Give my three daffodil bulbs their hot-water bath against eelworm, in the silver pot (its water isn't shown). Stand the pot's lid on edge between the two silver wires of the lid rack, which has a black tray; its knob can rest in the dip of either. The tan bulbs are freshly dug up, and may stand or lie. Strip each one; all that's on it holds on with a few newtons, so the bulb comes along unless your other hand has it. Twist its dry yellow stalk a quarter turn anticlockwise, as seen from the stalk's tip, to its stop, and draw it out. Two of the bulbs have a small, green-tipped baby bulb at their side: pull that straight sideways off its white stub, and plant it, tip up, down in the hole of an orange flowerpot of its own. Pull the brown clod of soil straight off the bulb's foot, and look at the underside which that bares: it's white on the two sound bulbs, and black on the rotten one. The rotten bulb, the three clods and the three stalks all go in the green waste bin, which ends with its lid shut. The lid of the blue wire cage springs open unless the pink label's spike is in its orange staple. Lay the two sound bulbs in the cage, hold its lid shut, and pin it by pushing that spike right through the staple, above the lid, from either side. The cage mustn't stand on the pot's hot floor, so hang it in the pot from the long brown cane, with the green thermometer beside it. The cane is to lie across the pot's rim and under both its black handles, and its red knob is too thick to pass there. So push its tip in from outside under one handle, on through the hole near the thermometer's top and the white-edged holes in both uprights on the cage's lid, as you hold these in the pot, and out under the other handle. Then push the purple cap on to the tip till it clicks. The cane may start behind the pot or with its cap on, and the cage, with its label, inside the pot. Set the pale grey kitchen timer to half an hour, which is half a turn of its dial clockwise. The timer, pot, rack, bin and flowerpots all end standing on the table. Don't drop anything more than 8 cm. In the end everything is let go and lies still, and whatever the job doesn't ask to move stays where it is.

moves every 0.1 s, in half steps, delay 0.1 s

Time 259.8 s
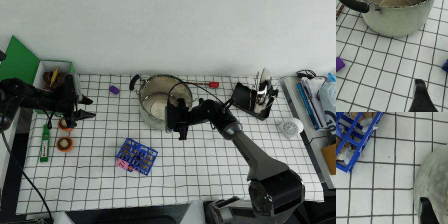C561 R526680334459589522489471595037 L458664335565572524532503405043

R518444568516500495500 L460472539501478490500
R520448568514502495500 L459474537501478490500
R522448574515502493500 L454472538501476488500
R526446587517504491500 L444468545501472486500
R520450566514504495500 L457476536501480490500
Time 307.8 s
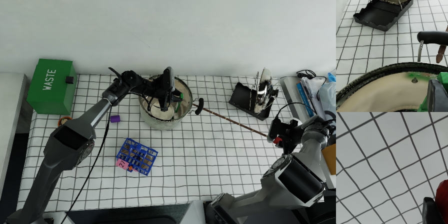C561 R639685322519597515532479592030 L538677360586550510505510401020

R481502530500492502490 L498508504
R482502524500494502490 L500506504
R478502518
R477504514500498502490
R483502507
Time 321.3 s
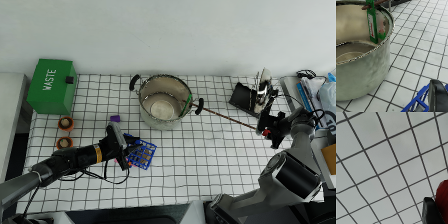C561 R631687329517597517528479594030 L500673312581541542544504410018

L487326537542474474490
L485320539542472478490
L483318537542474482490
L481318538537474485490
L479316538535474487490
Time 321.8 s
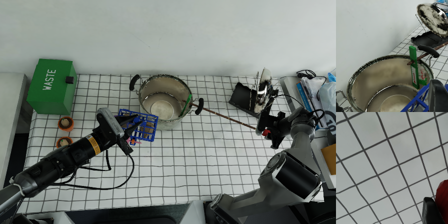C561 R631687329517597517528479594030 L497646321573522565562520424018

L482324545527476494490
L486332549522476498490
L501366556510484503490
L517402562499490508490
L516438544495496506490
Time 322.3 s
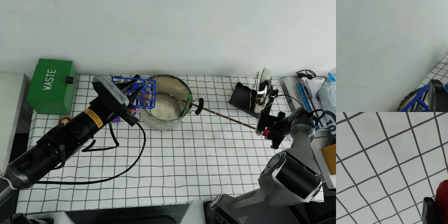C561 R631687329517597517528479594030 L495620334560519578572529438018

L527468538492504505490
L536480543488510503490
L538480550490510501490
L538488552490510499490
L536494551490510497490
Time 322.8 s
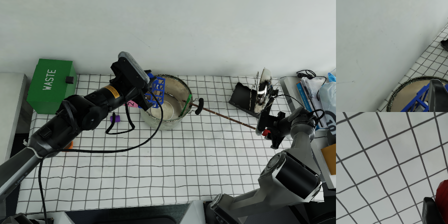C561 R631687329517597517528479594030 L506625344562538568565524428018

L537498553490512495490
L525484540497508494490
L523488538497508490490
L526490544495510488490
L531496553493512487490
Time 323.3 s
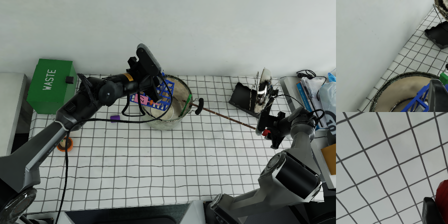C561 R631687329517597517528479594030 L514633352567547557558515420018

L521488540497508488490
L517492538497508486490
L517492540499508484490
L516488542499508484490
L513486537499506484490
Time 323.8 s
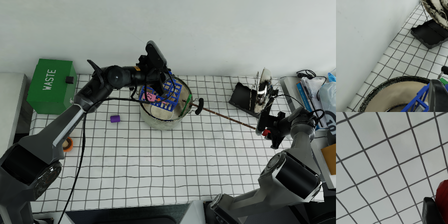C561 R631687329517597517528479594030 L522643360575549546549505413018

L506478529501504486490
L502470524501502486490
L500466520503500486490
L498462518503500486490
L497462516505500488490
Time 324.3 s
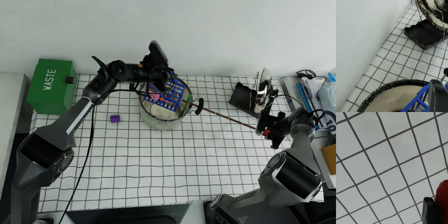C561 R631687329517597517528479594030 L525649365579548539545500411018

L495462516505498488490
L495462516505498488490
L497462516503498488490
L495456512503498488490
L491454507505496488490
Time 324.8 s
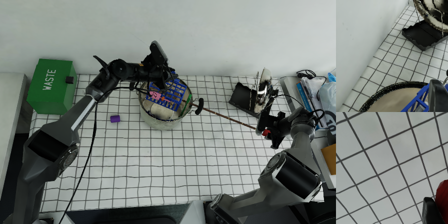C561 R631687329517597517528479594030 L527652367581546536542497409018

L490450505505496490490
L490448505505496490490
L490450505505494490490
L488450505505494492490
L490454505505494492490
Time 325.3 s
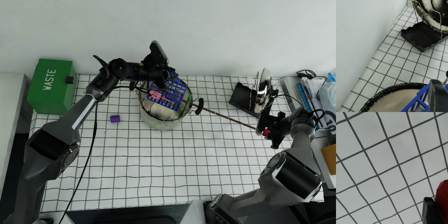C561 R631687329517597517528479594030 L527652368581546536542497409018

L492460503505496492490
L496470502505498494490
L498484502
L500496502
hold
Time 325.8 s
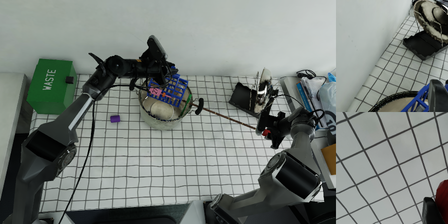C561 R631687329517597517528479594030 L526646368582542538543497410018

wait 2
L498504500500498500490
L498508498498496502490
L498516496
L499524494
L501532494
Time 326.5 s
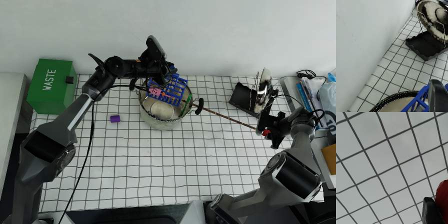C561 R631687329517597517528479594030 L525647369581542540545497411018

L502534496
L504542496
L505550494
L505560494
L507566495
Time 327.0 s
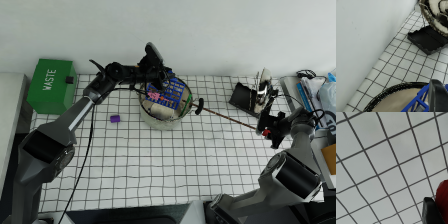C561 R631687329517597517528479594030 L524656369581542541546497411018

L507570493
L509574493
L511582491496506502490
L511586489496508502490
L511578485496508502490
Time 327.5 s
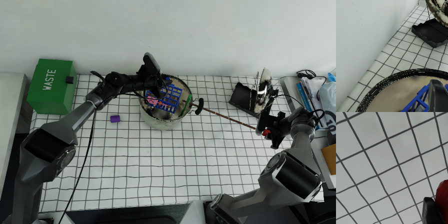C561 R631687329517597517528479594030 L524667369581541542547498412018

L511566485496506502490
R492500503 L511544487496506500490
R483500507 L511526485496506500490
R475500508502498500490 L514518481496508500490
R475500508 L512516481496508502490
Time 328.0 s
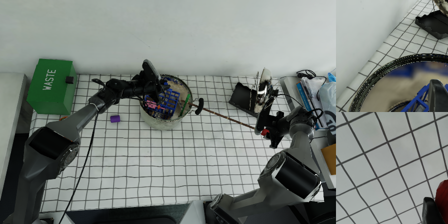C561 R629687330517597517527479594030 L523673370580541544549498413018

R479498508 L512518481496508502490
R483498509 L514518481496508502490
R489496507 L512516481496508502490
R489496507504502496490 L512512483496508500490
R487496507 L507508489498506500490
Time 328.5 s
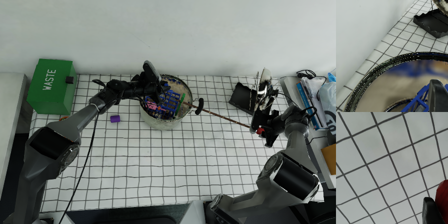C561 R625687331516597517526479594030 L524674369581542542547497412018

R485498507 L503506494
R492498505
R498498504
hold
hold
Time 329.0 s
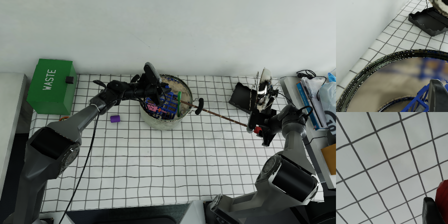C561 R623687332517597518527478594030 L525675368581542540546497411018

L498500500
L498500498498502498490
L496500496
L494498495
R498500502 L496498500
R494500503 L496492502
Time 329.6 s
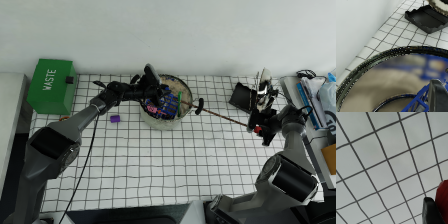C561 R623687332518597519527477594030 L525677366582543538544496410018

R488500503 L496490504
R484502505 L496490504
R488502503 L498488504
R488502503 L498490504
R484502503 L500490502
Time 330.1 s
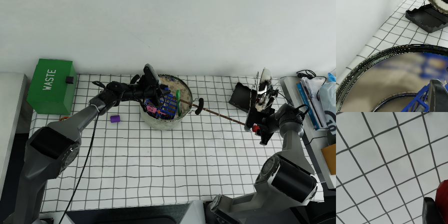C561 R621687333518596519527476593030 L524677367582543538544496410018

R484502503 L502490500
R484502503500498500490 L502492500
R486502503 L504492496
R488502503 L507492495
R490504501 L507494495
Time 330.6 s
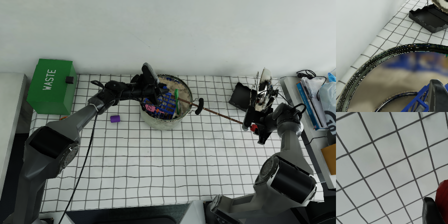C561 R619687334519596520528476593030 L523677368581543540545496411018

R490504499 L509494493
R490504499 L509494493
R490504499 L507494495
R492504501 L507494495
R494502499 L507494493
R494502499 L507496493
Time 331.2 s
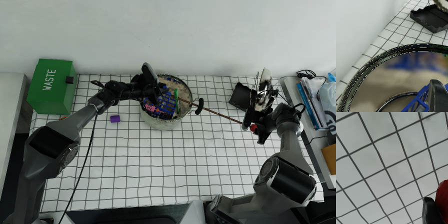C561 R619687334520596520528475593030 L523677368581543540546496411018

R494502499 L507496495
R494502499 L507496495
R494502499 L507496495
R496502500 L507498495
R496502500 L507498495
R496502500 L507498495
R496502500 L507498495
L504498496
L504498496
L504498496
L504498496
L504498496
L504498496
L504498496
L504498496
L504498496
L504498496
L504498496
L504500498
L502500502
L503500506500504500490
L501500510
L501502510
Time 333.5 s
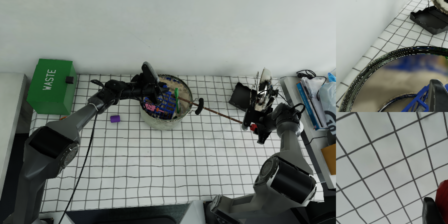C561 R619687334520596520528475593030 L523676369581542540545497411018

L499504510498504500490
L499504508
L499506508
L497506508
L497506506
